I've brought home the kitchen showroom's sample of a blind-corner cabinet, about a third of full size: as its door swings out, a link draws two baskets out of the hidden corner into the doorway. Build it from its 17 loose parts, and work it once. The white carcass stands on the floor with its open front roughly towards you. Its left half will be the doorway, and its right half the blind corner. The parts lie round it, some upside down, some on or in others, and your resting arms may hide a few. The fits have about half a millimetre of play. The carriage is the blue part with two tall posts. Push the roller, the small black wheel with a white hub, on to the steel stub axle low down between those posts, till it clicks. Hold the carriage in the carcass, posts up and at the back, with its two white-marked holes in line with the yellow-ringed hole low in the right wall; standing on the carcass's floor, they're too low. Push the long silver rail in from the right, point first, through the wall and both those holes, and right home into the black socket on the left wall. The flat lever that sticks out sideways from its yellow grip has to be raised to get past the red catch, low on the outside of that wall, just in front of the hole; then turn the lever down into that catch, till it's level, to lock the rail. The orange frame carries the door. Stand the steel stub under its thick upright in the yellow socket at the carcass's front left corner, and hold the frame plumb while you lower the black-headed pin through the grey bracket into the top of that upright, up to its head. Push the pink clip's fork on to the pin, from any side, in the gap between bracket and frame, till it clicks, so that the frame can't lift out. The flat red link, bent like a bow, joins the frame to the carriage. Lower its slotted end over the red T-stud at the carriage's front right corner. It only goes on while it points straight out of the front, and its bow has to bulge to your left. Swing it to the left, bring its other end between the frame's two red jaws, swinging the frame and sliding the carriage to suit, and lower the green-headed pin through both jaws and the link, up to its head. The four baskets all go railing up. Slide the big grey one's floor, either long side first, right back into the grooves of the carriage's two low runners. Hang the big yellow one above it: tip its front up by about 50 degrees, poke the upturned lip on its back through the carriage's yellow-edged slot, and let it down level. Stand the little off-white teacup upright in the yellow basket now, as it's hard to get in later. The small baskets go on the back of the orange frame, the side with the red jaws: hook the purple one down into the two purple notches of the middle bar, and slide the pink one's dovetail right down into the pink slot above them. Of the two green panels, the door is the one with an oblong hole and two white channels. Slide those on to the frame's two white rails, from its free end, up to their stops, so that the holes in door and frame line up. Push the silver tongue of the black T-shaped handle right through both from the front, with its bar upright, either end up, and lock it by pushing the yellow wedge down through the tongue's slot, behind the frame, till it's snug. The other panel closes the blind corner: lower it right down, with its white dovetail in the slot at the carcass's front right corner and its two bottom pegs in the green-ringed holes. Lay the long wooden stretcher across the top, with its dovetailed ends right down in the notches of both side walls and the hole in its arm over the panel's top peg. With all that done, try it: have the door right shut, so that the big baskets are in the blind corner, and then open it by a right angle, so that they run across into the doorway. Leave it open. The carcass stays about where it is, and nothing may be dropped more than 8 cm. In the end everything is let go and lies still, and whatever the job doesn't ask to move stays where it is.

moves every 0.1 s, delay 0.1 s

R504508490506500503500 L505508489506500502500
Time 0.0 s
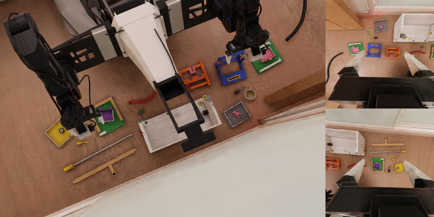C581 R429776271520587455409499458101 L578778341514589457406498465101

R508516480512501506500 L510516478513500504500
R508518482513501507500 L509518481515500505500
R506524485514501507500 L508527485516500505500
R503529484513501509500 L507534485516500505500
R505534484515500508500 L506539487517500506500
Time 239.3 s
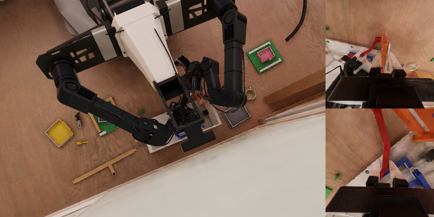C581 R524862304509597524594500466023 L534839334500600499582500557017

R499473491
R502470489
R503481492
R503491495
R501498498
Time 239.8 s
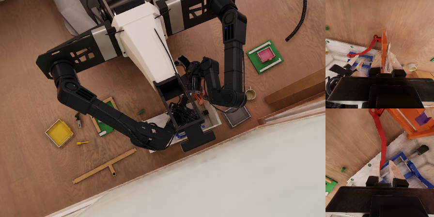C581 R523853301509597524594500466023 L534839334500600499582500557017

hold
hold
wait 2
R495504503501499501487
R490508506501498501487
R487511507501498501488
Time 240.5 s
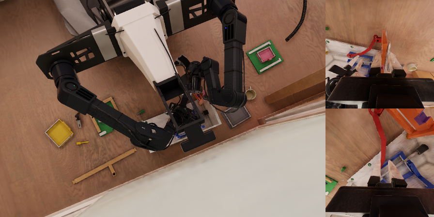C581 R522853301509597524594500466015 L534839334500600499582500557017

R486512508501498501494
R490513507
R495512507
R498512506
R499511505500498501500
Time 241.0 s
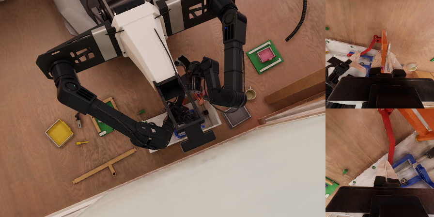C581 R518858305507597525594501467001 L534839334500600499582500557017

R500509502
R502507502
R502507501500501500500
R503505501
R503503500
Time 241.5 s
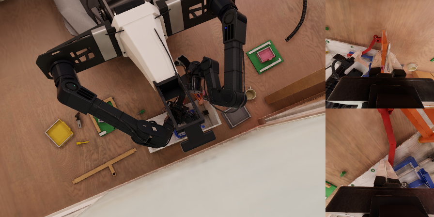C581 R519861305507597524594501467001 L534839334500600499582500557017

R503501500501501500500
R504501500
R503501500
hold
hold
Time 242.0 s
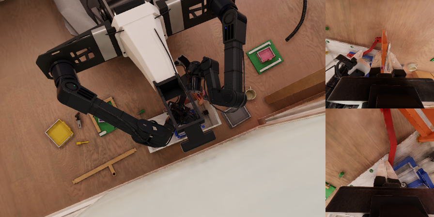C581 R521861304507597525594502466001 L534839334500600499582500557017

hold
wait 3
R493497498
R487494497
R479486488500502500500
R478479478499505500500
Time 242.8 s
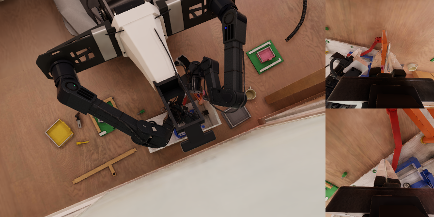C581 R516860305507596526594502466001 L534839334500600499582500557017

R480476474499512502505
R482477476499517504505
R486483483498518504505
R489488488497518504505
R492492492497518505505
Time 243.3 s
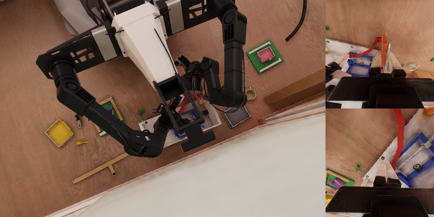C581 R508853298507597523583507445003 L534839334500600499582500557017

R493494495497518505500
R495495496496518505500
R495497498496518505500
R497497500496518504500
R497497501496517504500
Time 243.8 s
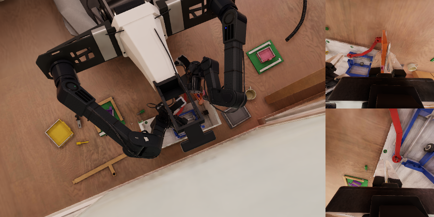C581 R504852295504599515559510420005 L534839334500600499582500557017

R496497502496517504500
R496498502495517504500
R496498504495517504505
R495499505496517504505
R495499506496517504500
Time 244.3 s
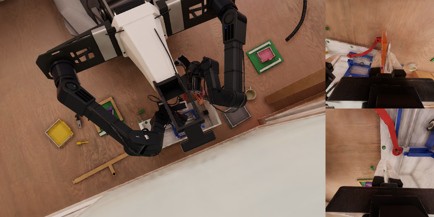C581 R502851295500600506525506403009 L534839334500600499582500557017

R494499505496517504500
R494499505495517504500
R493499505495517504500
R493499505495517503500
R493499506495517503500
